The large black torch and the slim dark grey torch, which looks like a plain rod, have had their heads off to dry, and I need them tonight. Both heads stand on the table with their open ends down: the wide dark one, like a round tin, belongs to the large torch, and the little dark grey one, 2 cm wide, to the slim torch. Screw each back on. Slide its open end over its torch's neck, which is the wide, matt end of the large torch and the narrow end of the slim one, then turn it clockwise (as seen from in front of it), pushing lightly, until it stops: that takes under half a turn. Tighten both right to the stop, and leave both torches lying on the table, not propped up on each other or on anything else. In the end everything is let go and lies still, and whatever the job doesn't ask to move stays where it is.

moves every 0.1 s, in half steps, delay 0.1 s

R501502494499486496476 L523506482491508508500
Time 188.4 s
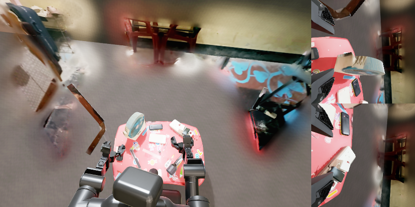C561 R544795353493558581600502508083e549754220 L431790339518555581597502477083e406746206

R502504486496472490476 L549512463484516513500
R508510474495456485479 L568510456482522515500
R503512469493444483489e634450502 L571512452478524516500e458508550
R510516466492442479500e634440512 L575510451478526516500e465516567
R509514468494440479500 L575508453479528518500
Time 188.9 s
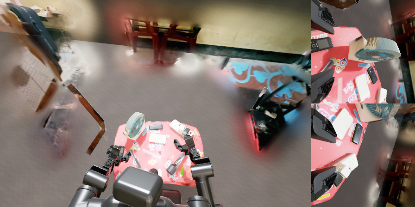C561 R544796348471563572590492543059e570747220 L443795328521571567592509461083e400747212

R509514466493440481500 L577510453479526518500
R512514465493440481500 L578508457481526517500
R513514467494440479500 L578510455486528511500
R509512482496466487500 L548502474487516508500
R507510483496466488500 L539510469479514518500e463490654
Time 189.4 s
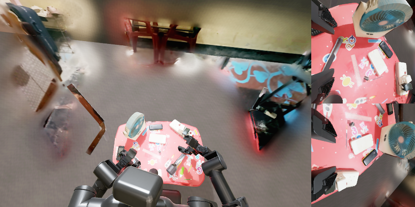C561 R546799340450573547553483583059e592732228 L461799315525584549579512440083e400752231

R505512469493448485500 L550508461473518523500e484488685
R517512471494442479500 L570506444466528528500e519490696
R513512471495442481500 L581506430461534531500e518466728
R511512470493442481500 L587506425457538536500e523436760
R513512471495442481500 L576512422455540544500e544416764
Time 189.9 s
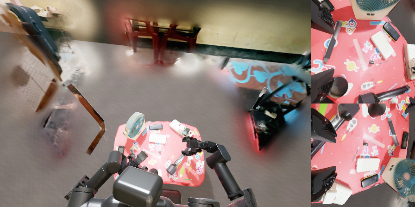C561 R547801331446582517505483598059e597726238 L476802306525590536570509429083e400750253

R514510473495440481500 L556526422456540552500e577408741
R511512472493440481500 L534536438464536553500e598416684
R508510472495442483500 L530536459476530540500e605436620
R510512474495444483500 L531534479489520520500
R508514474495446483500 L527536481492512512500
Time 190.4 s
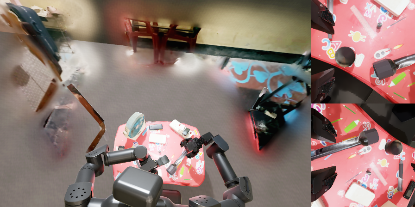C561 R550804322461591485450492586059e594726252 L492808290504600504547501412083e416737291

R498528476496460488500 L514536487493506507500e536484518
R494544475497472492500 L507532495e516480522
R494542479497486494500 L497524509
R492532489 L498516502
R495516495e501496506 L500508500
